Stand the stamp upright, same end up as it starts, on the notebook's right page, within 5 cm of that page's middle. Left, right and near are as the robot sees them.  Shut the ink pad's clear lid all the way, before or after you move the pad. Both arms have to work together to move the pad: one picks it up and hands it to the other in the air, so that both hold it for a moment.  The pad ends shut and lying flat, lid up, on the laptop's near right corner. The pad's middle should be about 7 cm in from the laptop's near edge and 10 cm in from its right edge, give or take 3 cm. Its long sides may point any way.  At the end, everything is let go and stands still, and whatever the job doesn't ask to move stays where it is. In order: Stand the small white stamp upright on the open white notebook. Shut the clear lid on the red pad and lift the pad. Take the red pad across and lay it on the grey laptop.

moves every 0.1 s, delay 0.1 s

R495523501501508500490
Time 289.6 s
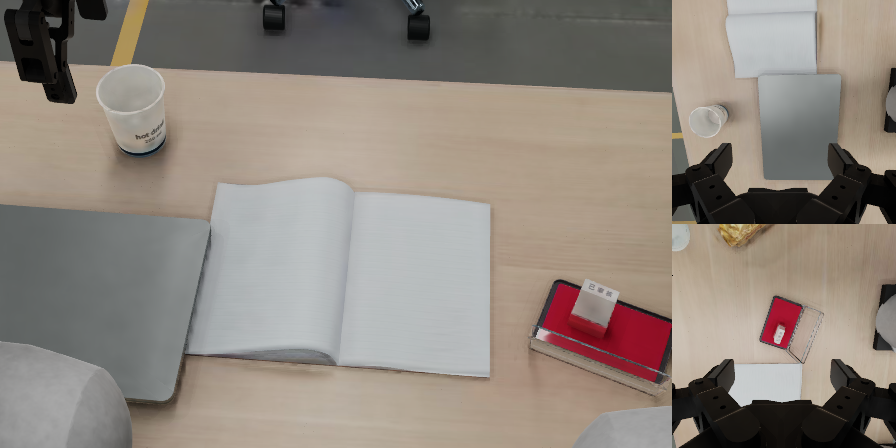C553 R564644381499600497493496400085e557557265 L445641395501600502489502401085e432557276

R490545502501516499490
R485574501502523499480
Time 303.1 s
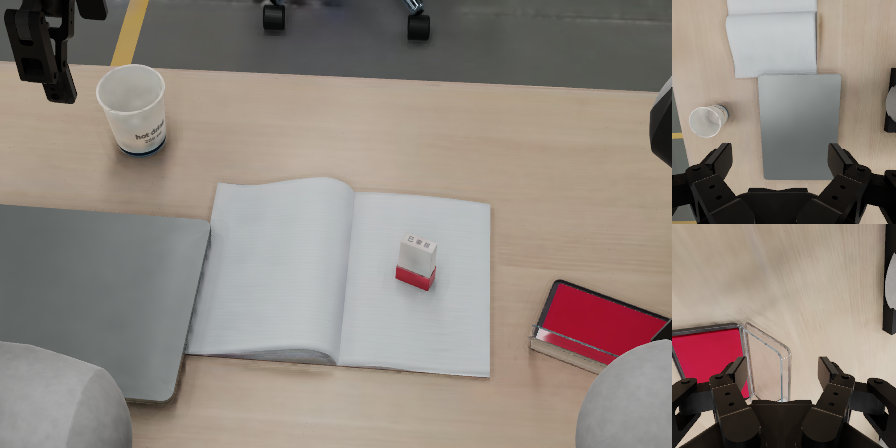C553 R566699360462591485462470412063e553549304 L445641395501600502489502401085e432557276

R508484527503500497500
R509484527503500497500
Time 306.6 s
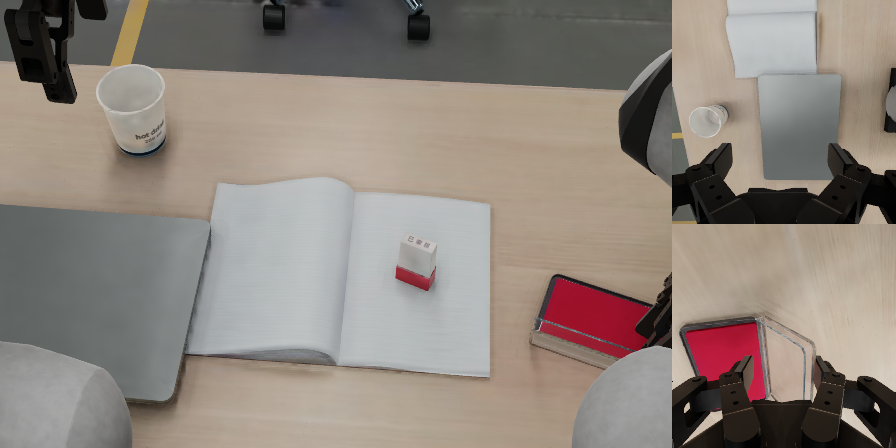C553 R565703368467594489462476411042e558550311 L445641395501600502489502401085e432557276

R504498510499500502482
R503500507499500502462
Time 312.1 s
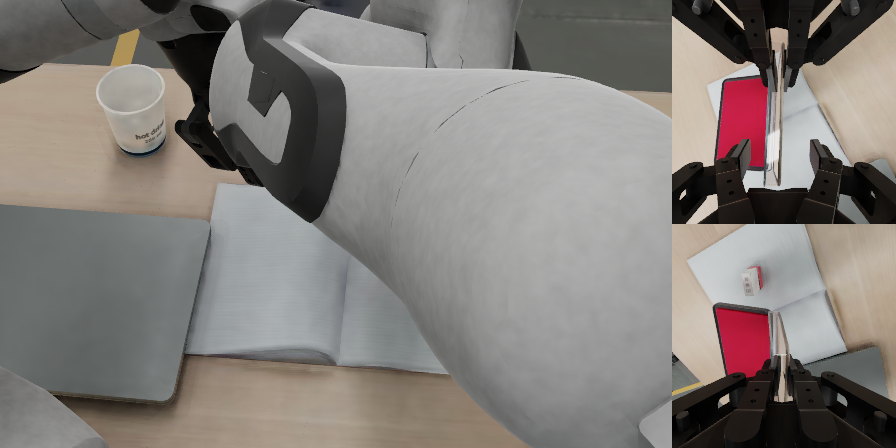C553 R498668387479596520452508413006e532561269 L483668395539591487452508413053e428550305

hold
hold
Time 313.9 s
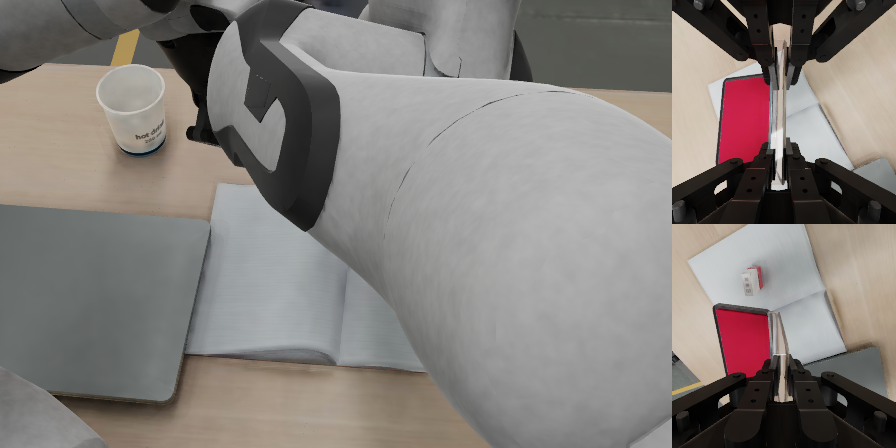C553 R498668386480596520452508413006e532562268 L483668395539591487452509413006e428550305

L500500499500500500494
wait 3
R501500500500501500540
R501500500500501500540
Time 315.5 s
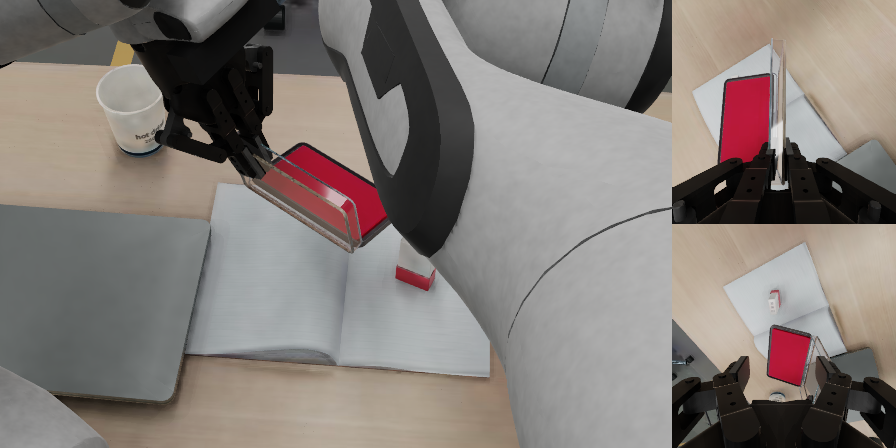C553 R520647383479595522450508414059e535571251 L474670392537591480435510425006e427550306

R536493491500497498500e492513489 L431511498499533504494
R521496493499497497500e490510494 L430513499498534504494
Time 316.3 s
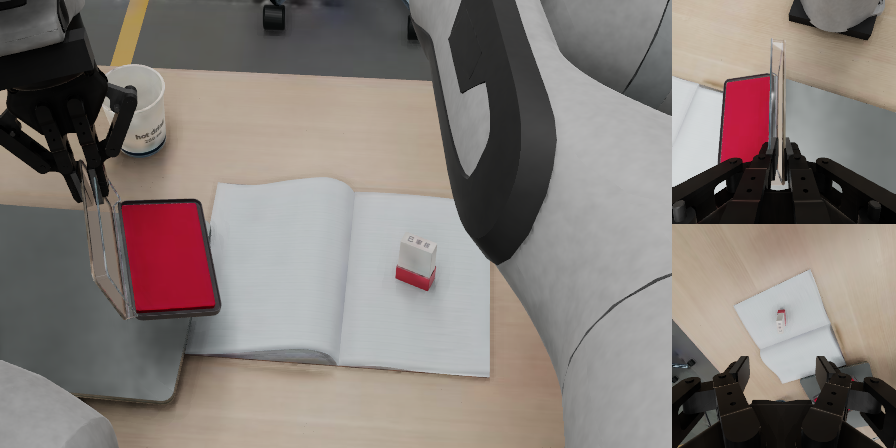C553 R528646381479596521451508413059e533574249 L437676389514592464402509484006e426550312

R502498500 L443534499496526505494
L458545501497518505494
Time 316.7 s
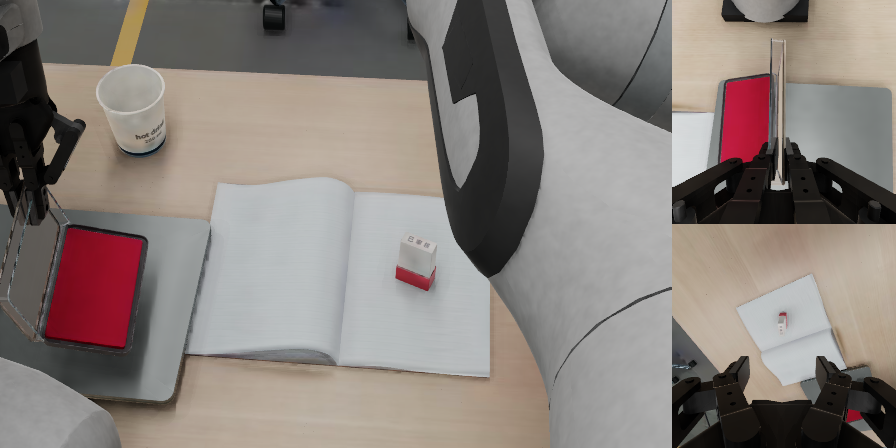C553 R529646380481596521452509413059e532575248 L425686388505592461400507505006e429550322

L485539502497505504494
R498499501 L488529503498503503494
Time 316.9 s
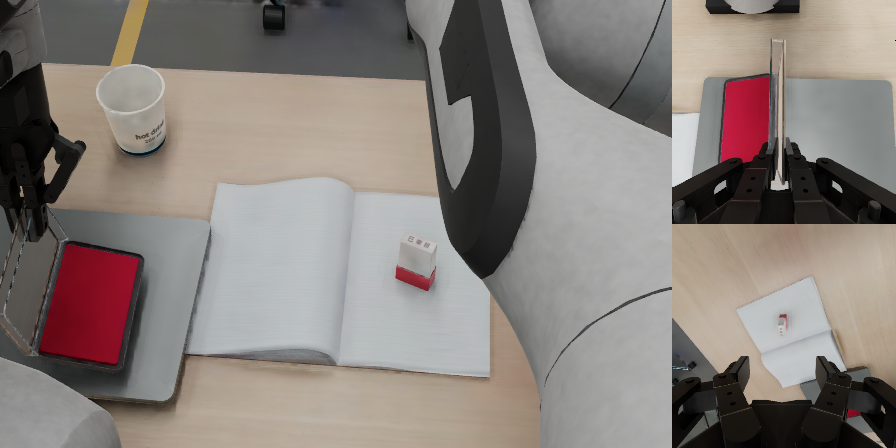C553 R530646380482596521452510413059e531576248 L424691388503592460400506506006e430551325

R496499501 L491520504499502502494
R495499501 L494515504
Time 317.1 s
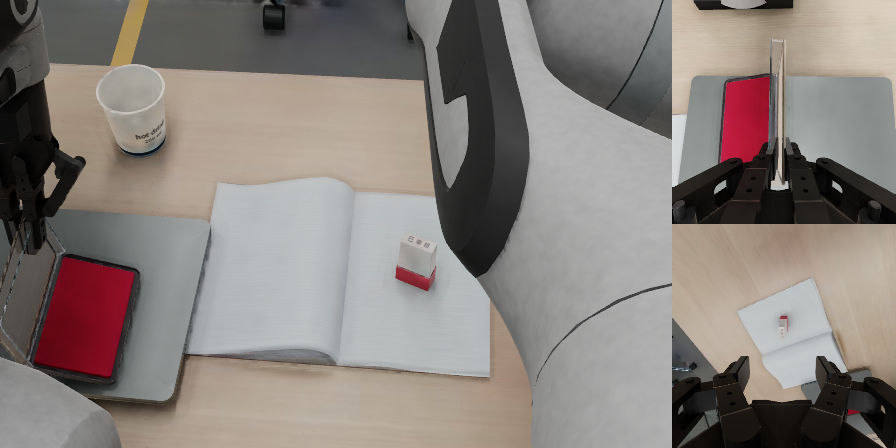C553 R530646380482596521452510413059e531576248 L423694388502591460400505507006e431551329

R496499501 L495511504
R497500500 L495511504
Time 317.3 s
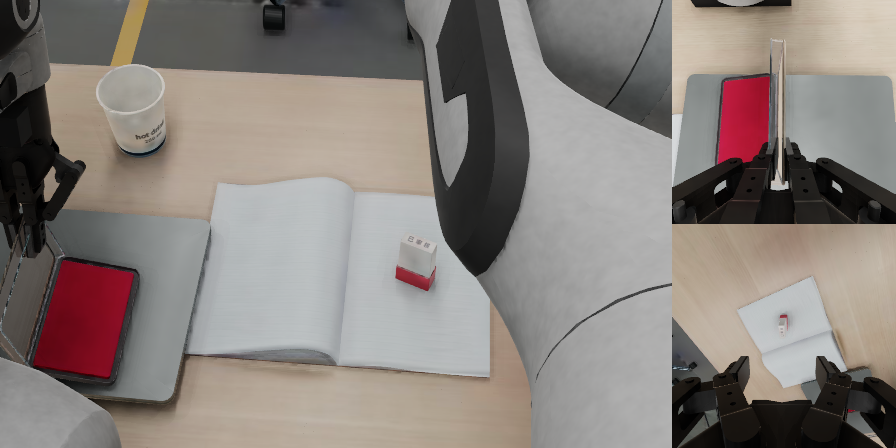C553 R529646381481596521452509413059e531576248 L423694388501591460400505507006e432551329

L496510504
L496511504
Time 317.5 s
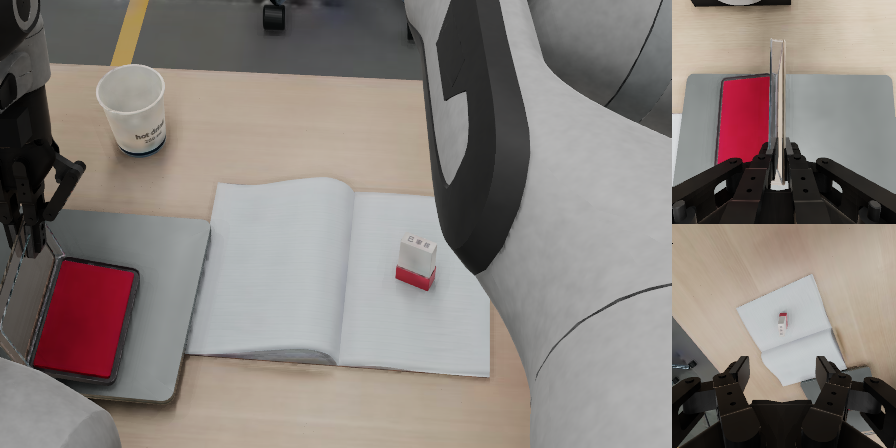C553 R529646381480596521452509413059e531576248 L423694388501592460400505507006e432551330

Re494502501 L496510503
Re494502501 L495510503
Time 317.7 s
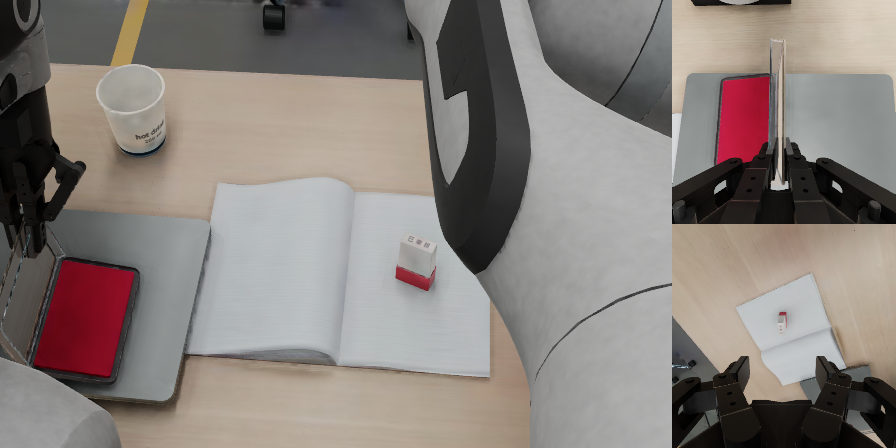C553 R528646381480596521452509413059e530576248 L423695388501592460400505507006e432551330

L496509503
L496509503
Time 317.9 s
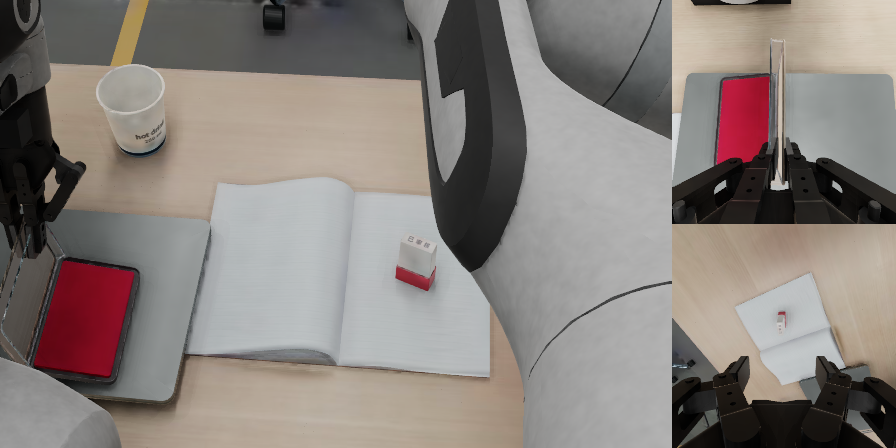C553 R529646381480596521452509413059e530576248 L423695388501592460400505507006e432551330

L496508503
L496506503
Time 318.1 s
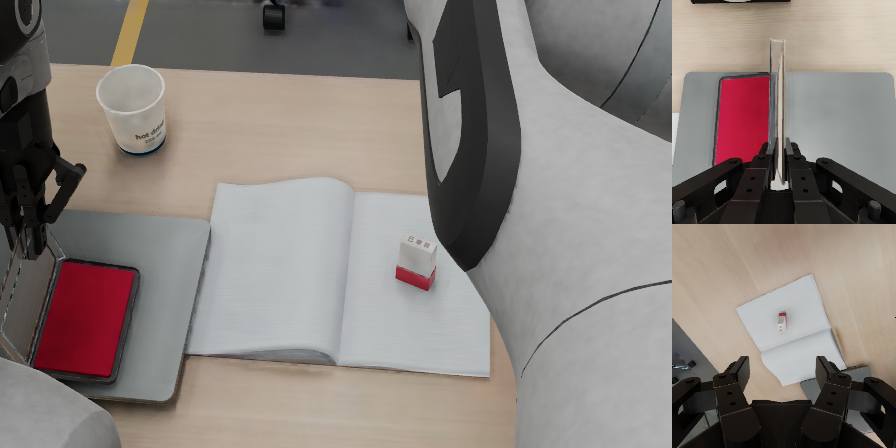C553 R529646381480596521452509413059e529576248 L422696388501592460400505508006e432552332

L497503503
L497500503
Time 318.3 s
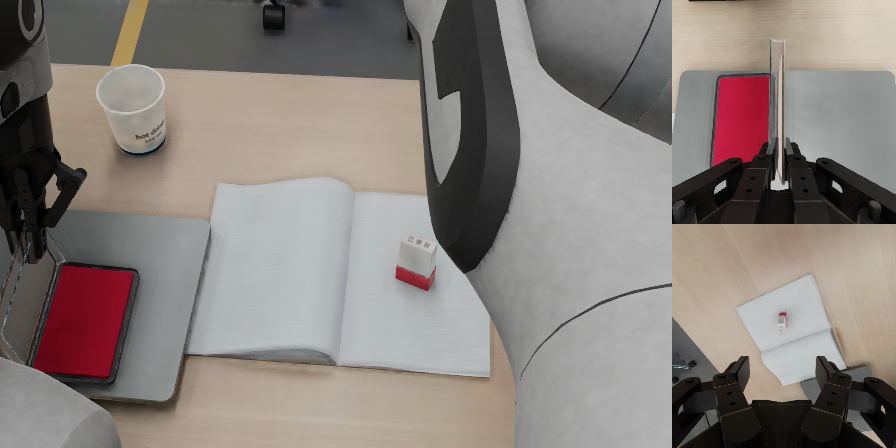C553 R529646381480596521452509413059e529577248 L422697388501591459400504508006e433552333

L498498503
L499497502
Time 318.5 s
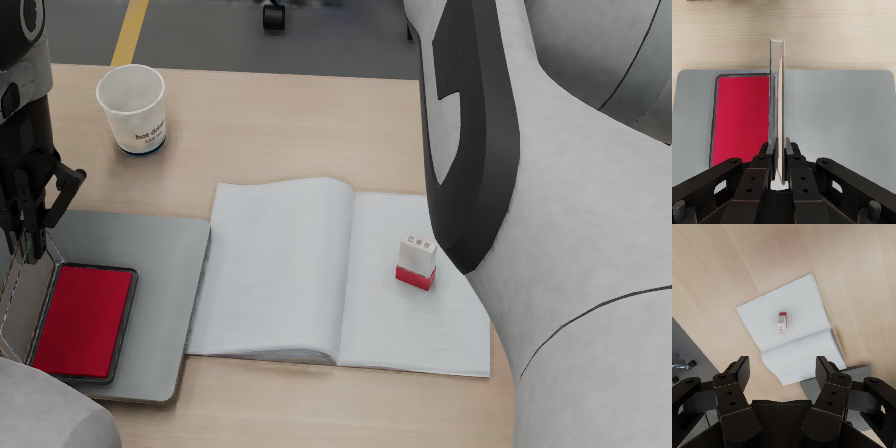C553 R529646380480596521452509413059e529577248 L422698389500591459400504508006e433552334

L500497500
L501498499
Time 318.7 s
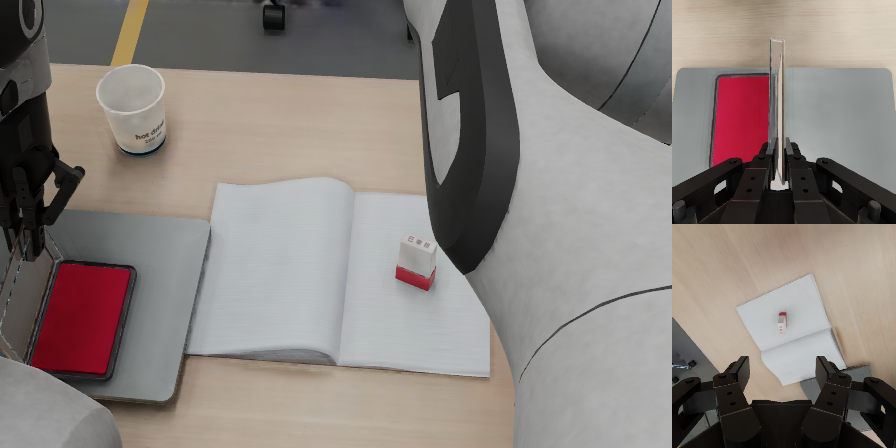C553 R529646380480596521452509413059e529577248 L421697389500592460400504508006e433552334

L501498498
L501498498
L501498498
L501498498
L501498498
L501498498499500500540
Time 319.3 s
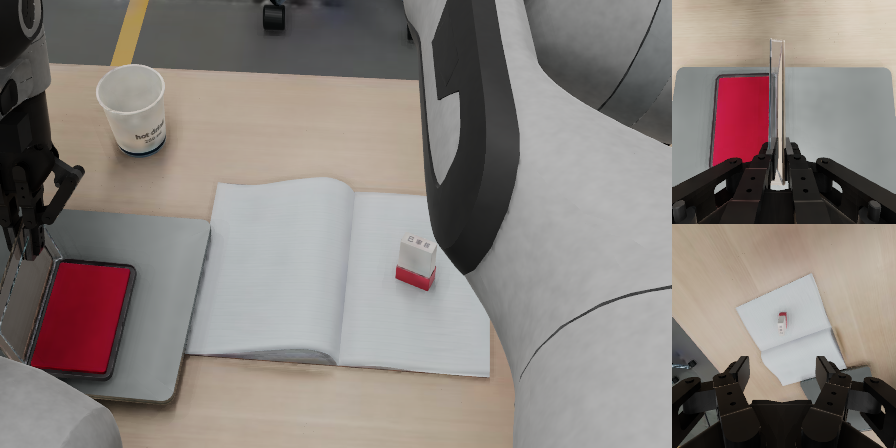C553 R529646380480596521452509413059e529577248 L421697389500591459400504508006e433552334

L501498498499500500540
L501499499500500500540
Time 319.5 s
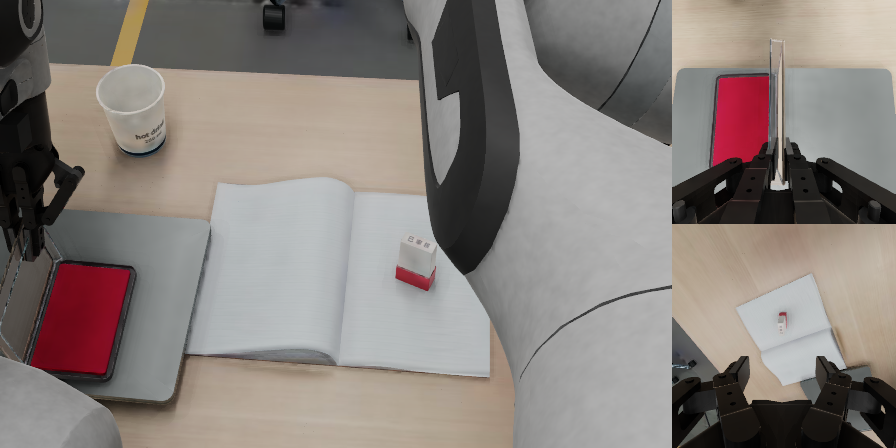C553 R529646380480596521452509413059e529577248 L422697389500591459400504508023e433552334

L501499500500500500540
L509499493500500500537
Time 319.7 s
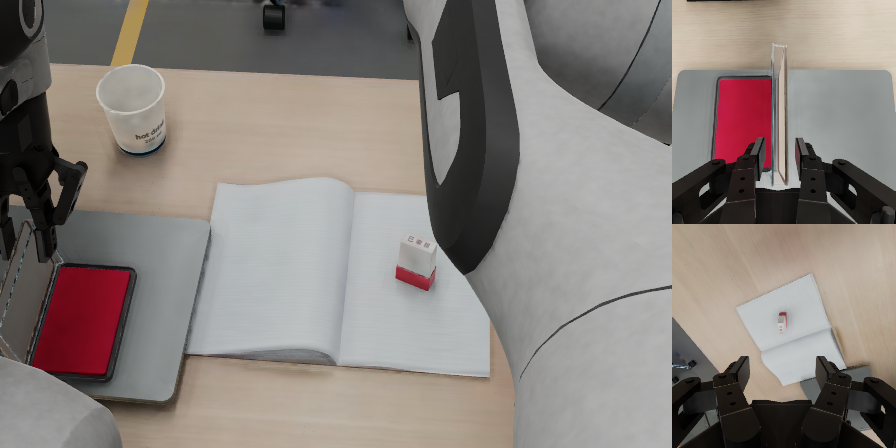C553 R529646380480596521452509413059e529577248 L422697389500591459400504508045e433552334

L518498486500500500526
L528498479501499500515
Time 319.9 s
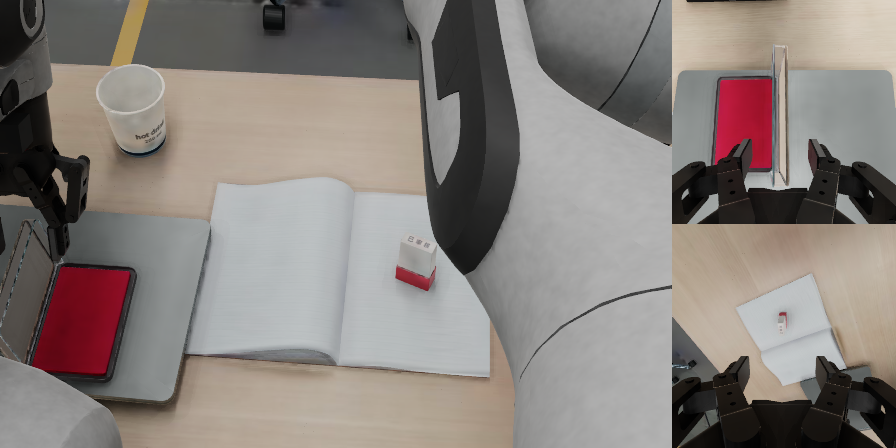C553 R529646380480596521452509413059e529577248 L422697388500591458400504509062e433552333

L535497473
L541498477
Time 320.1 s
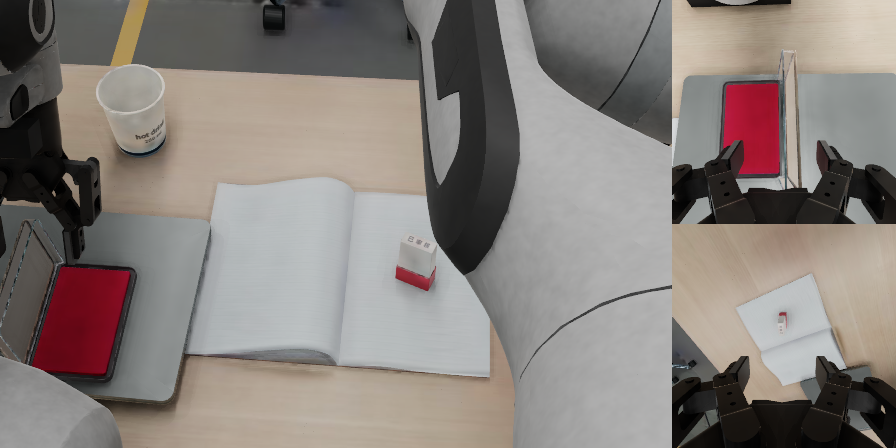C553 R529646380480596521452509413059e529577248 L426697385500590457401504509066e433552332

L545500483
L544506490502498500500
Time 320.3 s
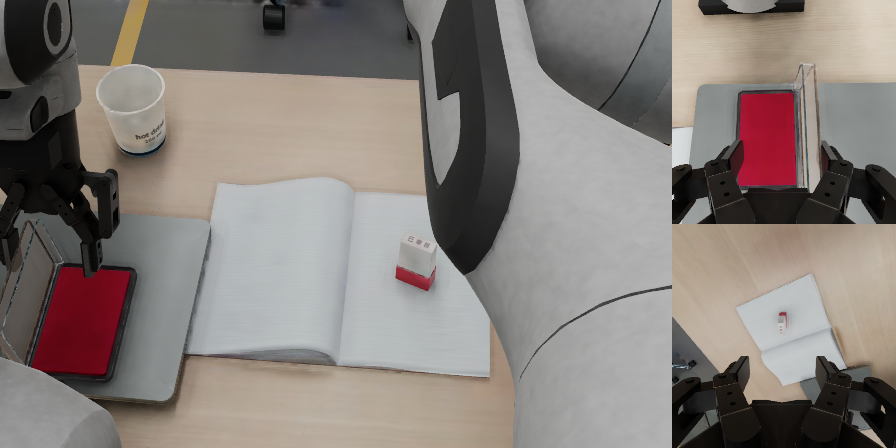C553 R529646380480596521452509413059e529577248 L432697382501590457401505509066e433551329

L541512494
L528513496502498502500
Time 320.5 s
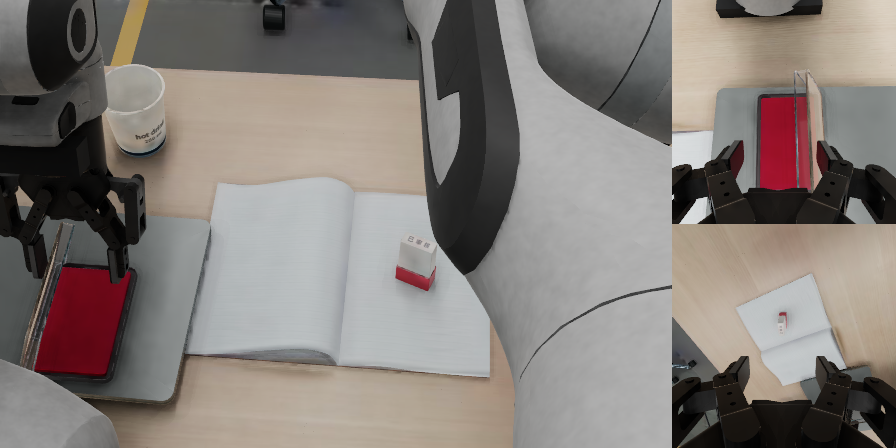C553 R529646380480596521452509413059e529577248 L440697381502590457401506509066e434551328

L515512497502498502500
L505510498502498502500
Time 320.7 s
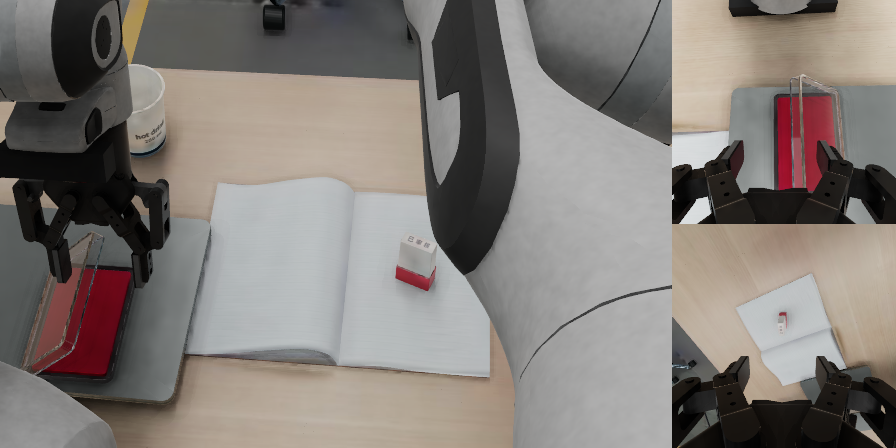C553 R529646380480596521452509413059e529577248 L442698380501591458401506510066e435551328

L501509499502498502500
L500509500502498502500
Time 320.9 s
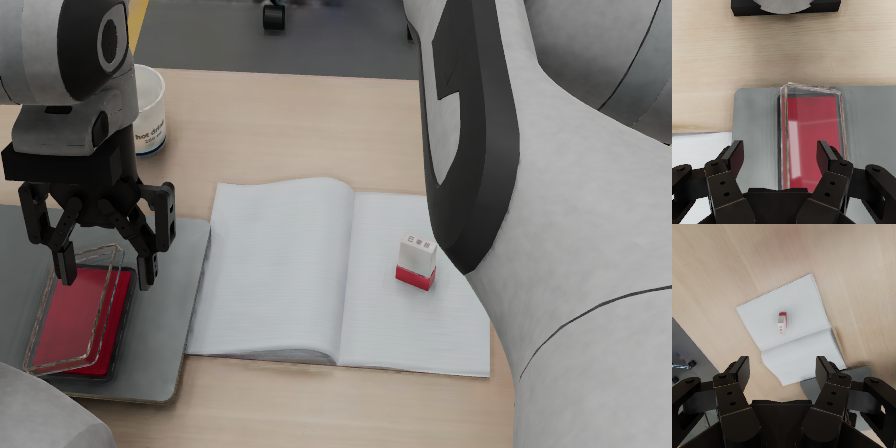C553 R529646380480596521452509413059e529577248 L442698380501591458401506510066e435551328

L500508500502498502500
L500508499
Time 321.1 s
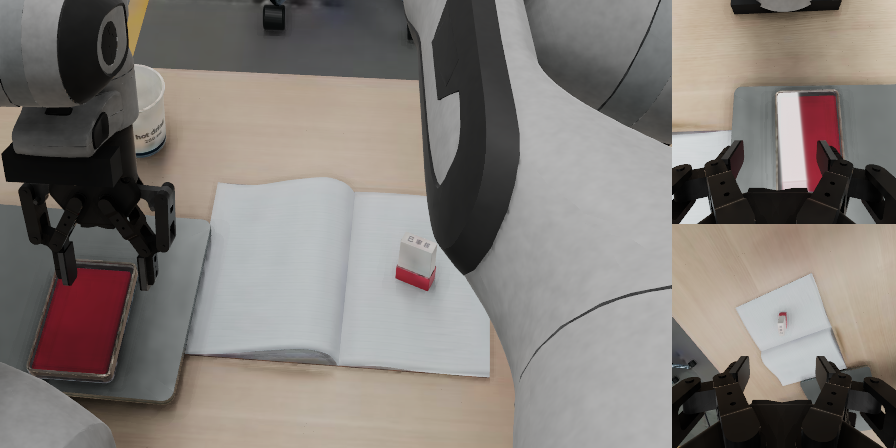C553 R529646380480596521452509413059e529577248 L442699380501591459400505508066e435551328

L500506499
L500504500
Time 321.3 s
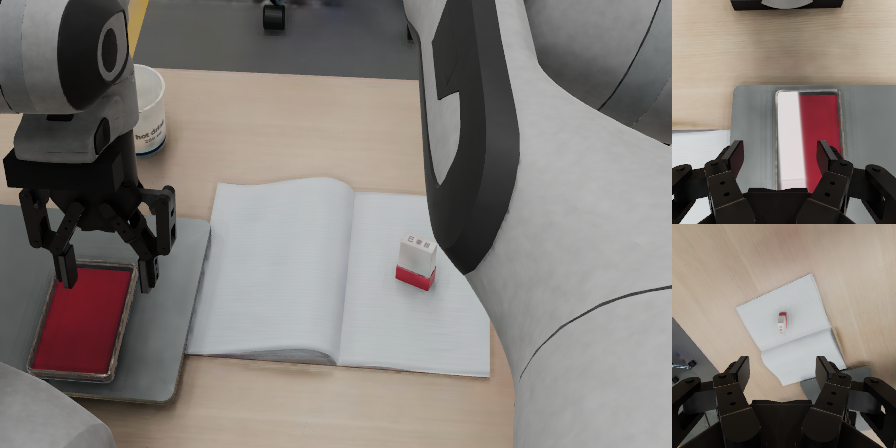C553 R529646380480596521452509413059e529577248 L442700380501591459400505508066e435551328

L500502501
hold
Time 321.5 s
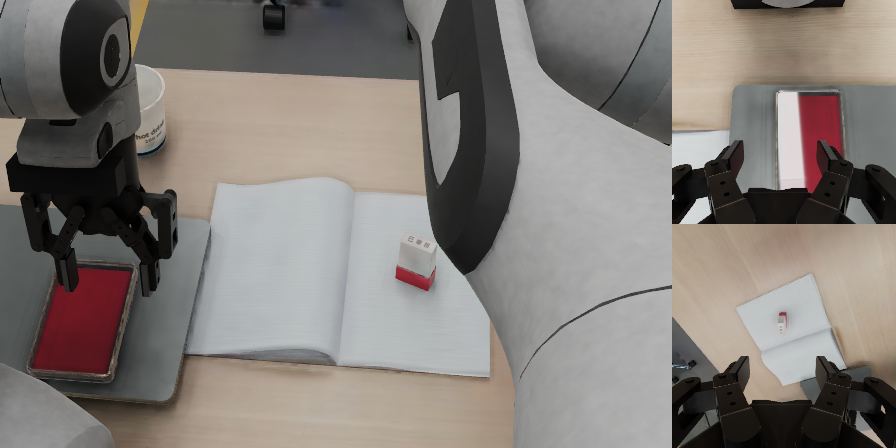C553 R529646380480596521452509413059e529577248 L442700380501591459400504508066e436551329

hold
L499499501
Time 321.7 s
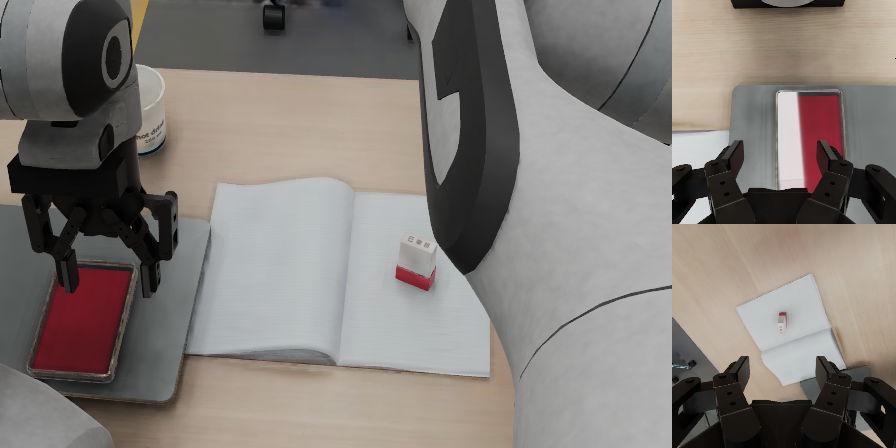C553 R529646380480596521452509413059e529577248 L442700380501591459400504508066e436551329

L499499502
L500499502
L500499501
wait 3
L494478500
L488457500
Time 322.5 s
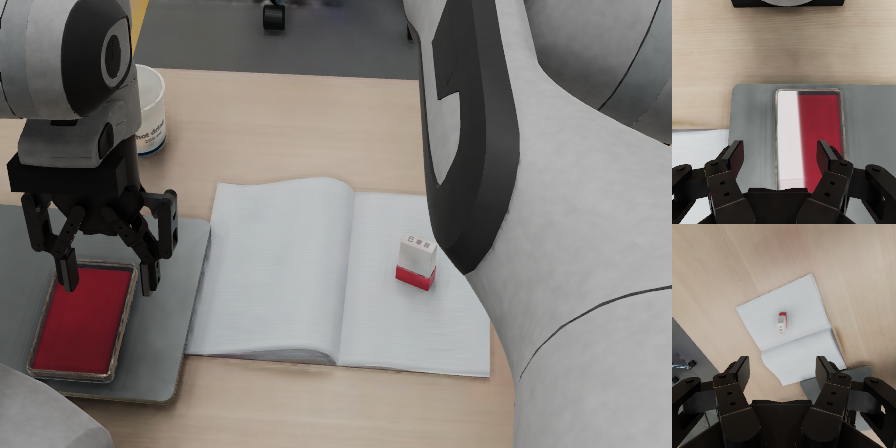C553 R529646380480596521452509413059e529577248 L442700380501591460400504508066e435551329

L482437499
L479422498
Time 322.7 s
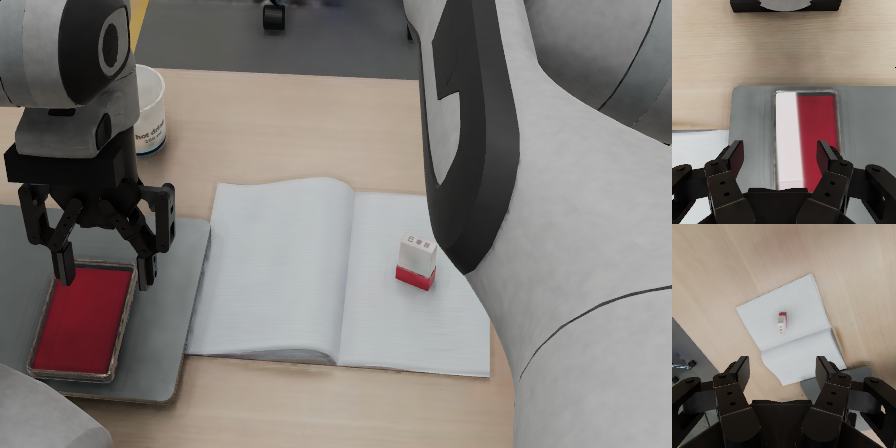C553 R529646380480596521452509413059e529577248 L441694381499590457400503508066e433550325

L479424496
L481433493503499499500
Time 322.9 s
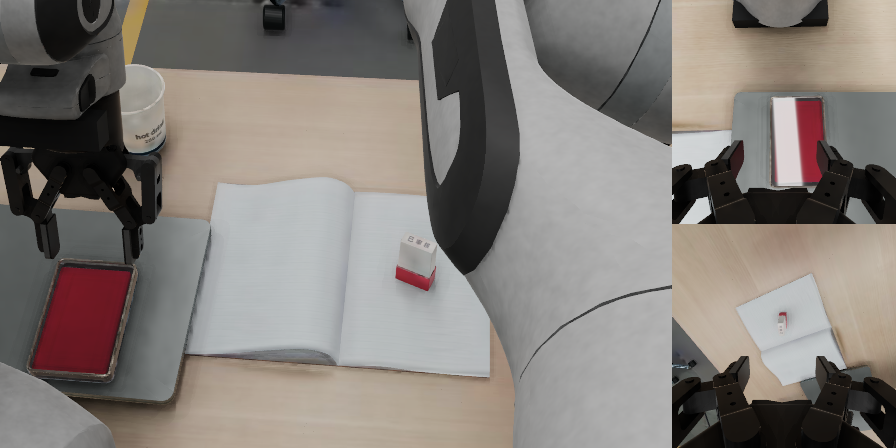C553 R529646380480596521452509413059e529577248 L438681382501591458400504508066e429550315

L486456491
L490475490
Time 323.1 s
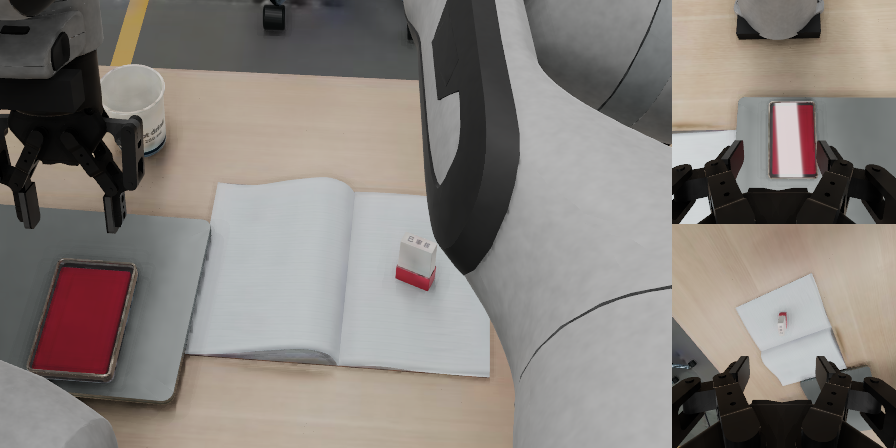C553 R529646380480596521452509413059e529577248 L437675382502591459400506508066e427550310

L492489491
L493496491
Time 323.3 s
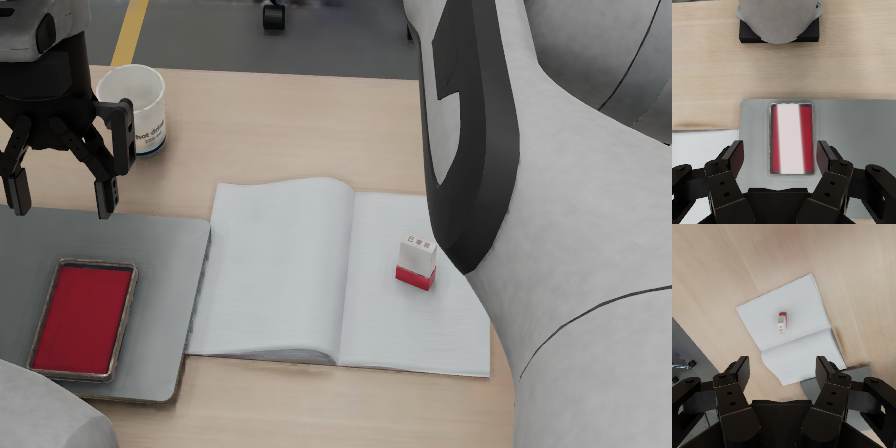C553 R529646380480596521452509413059e529577248 L437673382503592460400506507066e426550307

L493497491
L493497491
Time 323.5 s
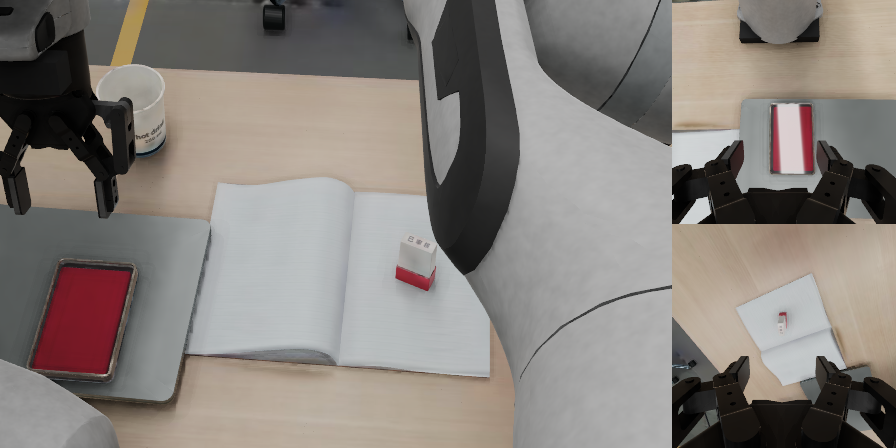C553 R529646380480596521452509413059e529577248 L436673382502591459400505508066e426550307

L494497492
L496497494
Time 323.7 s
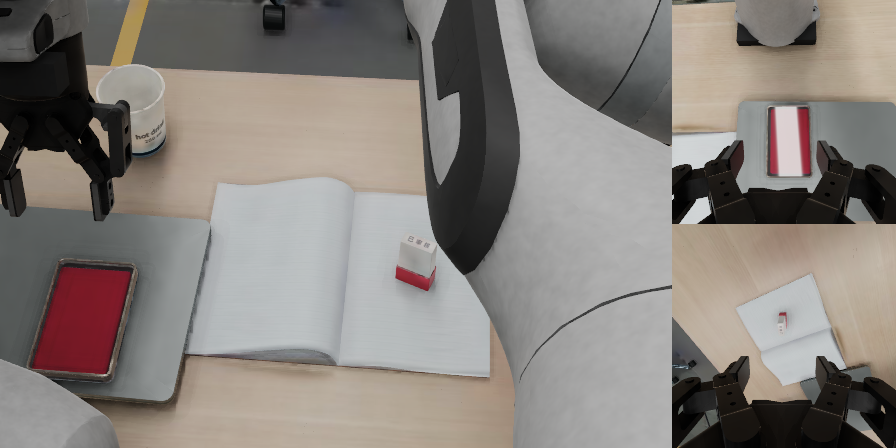C553 R529646380480596521452509413059e529577248 L435673381501591459400504508066e426550307

L498497495
L500497497
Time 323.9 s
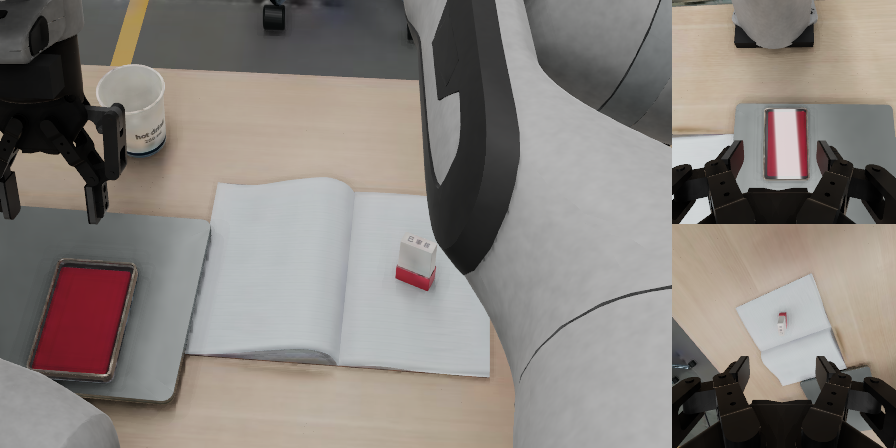C553 R529646380480596521452509413059e529577248 L434673381501591459400504508066e425550306

L501498498
L502499500
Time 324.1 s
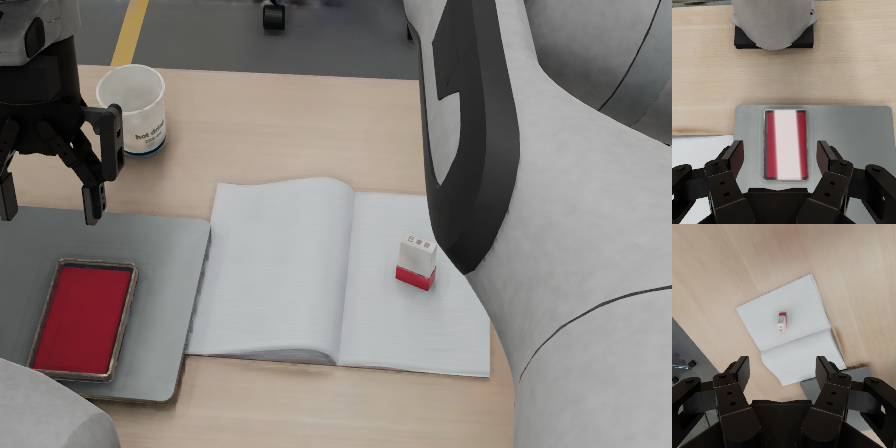C553 R529646380480596521452509413059e529577248 L435672380501591459400504508066e425550305

hold
hold
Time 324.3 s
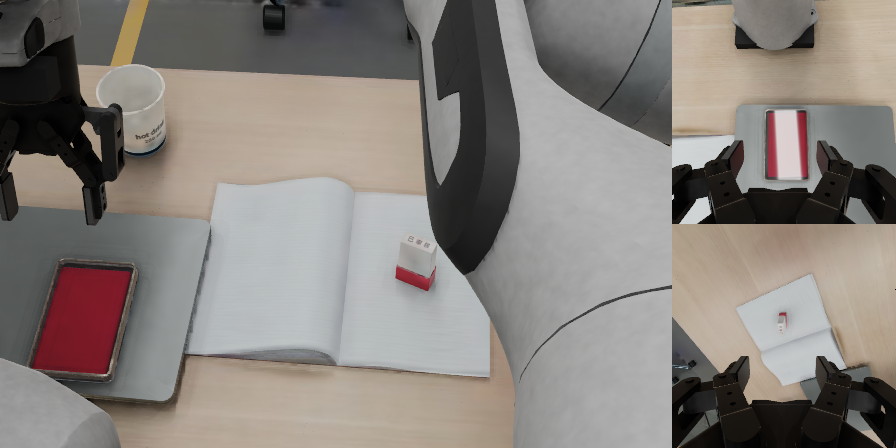C553 R529646380480596521452509413059e529577248 L435672380501592460400504508066e425550304

hold
hold
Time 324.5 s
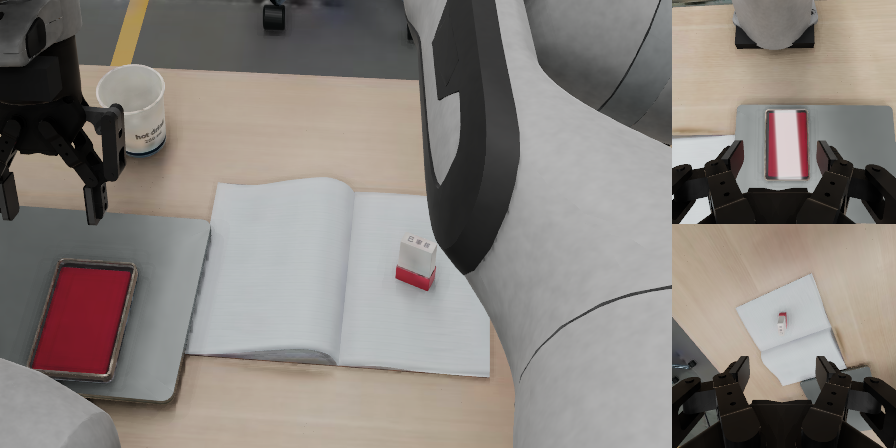C553 R529646380480596521452509413059e529577248 L435672380501591459400504508066e425550304

hold
hold
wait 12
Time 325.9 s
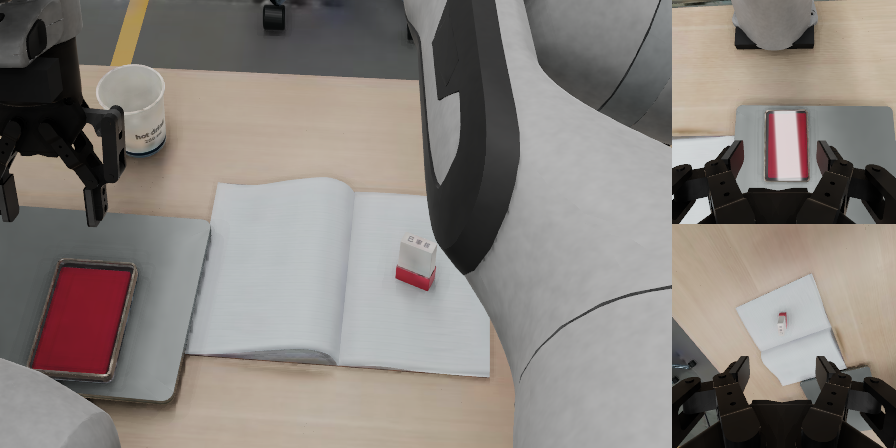C553 R529646380480596521452509413059e529577248 L435672380501591459400504508066e425550304

L500499502
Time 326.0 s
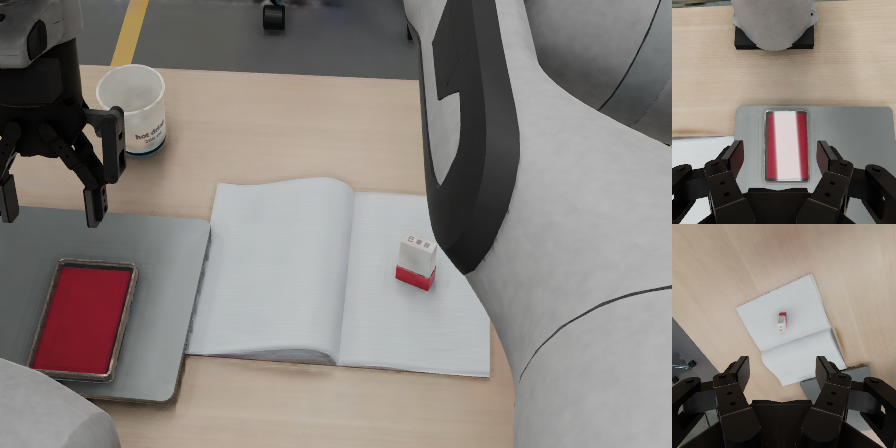C553 R529646380480596521452509413059e529577248 L435673380501591459400504508066e425550304

done
